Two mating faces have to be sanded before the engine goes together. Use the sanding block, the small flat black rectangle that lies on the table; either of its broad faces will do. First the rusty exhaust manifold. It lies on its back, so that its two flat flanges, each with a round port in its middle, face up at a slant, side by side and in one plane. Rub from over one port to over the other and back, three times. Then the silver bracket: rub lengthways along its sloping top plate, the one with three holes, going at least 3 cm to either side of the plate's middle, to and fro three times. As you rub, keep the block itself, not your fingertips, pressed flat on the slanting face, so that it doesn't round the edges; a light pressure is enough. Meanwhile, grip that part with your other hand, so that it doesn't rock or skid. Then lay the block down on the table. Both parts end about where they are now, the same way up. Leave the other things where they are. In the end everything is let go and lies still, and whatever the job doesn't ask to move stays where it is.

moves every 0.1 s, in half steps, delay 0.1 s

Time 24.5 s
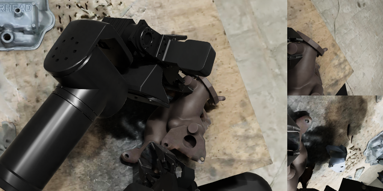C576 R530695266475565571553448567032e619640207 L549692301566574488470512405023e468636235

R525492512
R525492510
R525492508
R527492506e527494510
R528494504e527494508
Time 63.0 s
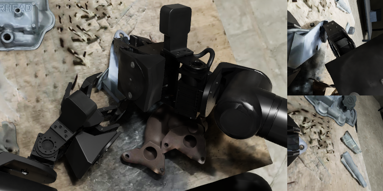C576 R516700324452564560587534534032e613632253 L513707302559539570576501436066e467636193

hold
R498498500
R500494500
R505496509500502500490
R510500518
R508502515500504500490
R504502513
R504504513498504500490
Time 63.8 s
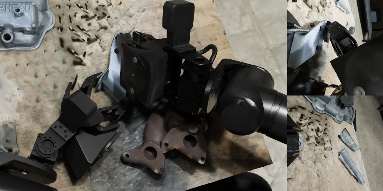C576 R518700327453564561588534532032e613632253 L513707302559539570576501436066e467636193

R504504515
R504500515
R502502512500502500490
R502504512498504500490
R499504506
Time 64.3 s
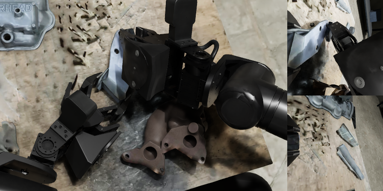C576 R519701330455565561589534530032e613631254 L513707302559539570576501436065e467636193

R497500504e499494510
Re501494508
hold
hold
hold
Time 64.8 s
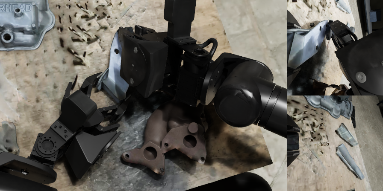C576 R518701330455565561589535529032e612631255 L513707302559539570576501436066e467636193

R500508498
R501512496
R497508492499500504490
R492500487499498508490
R493498481497498508490
R493498477
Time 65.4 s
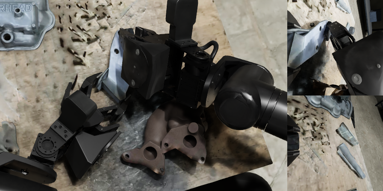C576 R519701329453564561588537529032e612632254 L513707302559539570576501436066e467636193

R491498475
R490496472
R490496470
R490498470
R490498470
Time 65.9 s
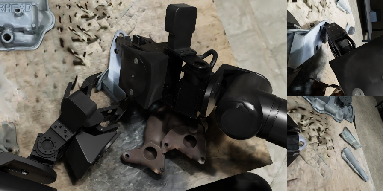C576 R517700324453564561588538528032e614633252 L513707302559539570576501436066e467636193

R490498470
R490496468
R490496470
R490498470
R490498470
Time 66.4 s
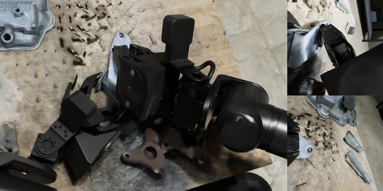C576 R515699318453564561588538528032e615634250 L513707302559539570576501436065e467636193

R492498471
R490496468e506500499
R490496468e506500499
R490496470
R490498472
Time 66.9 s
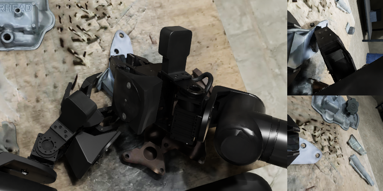C576 R514698313453564561588538528032e616634249 L513707302559539570576501436065e467636193

R491498475500500498490
R491498477501500494490
R491498479501498494490
R491498489503496494490
R491498493503496492490
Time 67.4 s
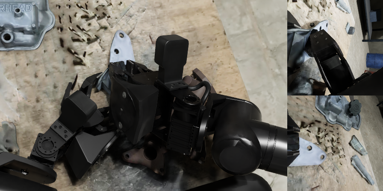C576 R514697309456565562590534528032e616634248 L513707302559539570576501436066e467636193

R492500499501498494490
R494502503501498496490
R497504508
R499504510
R500504512
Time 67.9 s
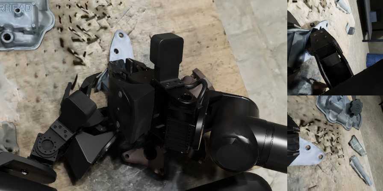C576 R513697311458565563591530530032e615634249 L512707302559539571577501436066e467636193

R502504514
R506506517
R506506517
R506506517
R504504517
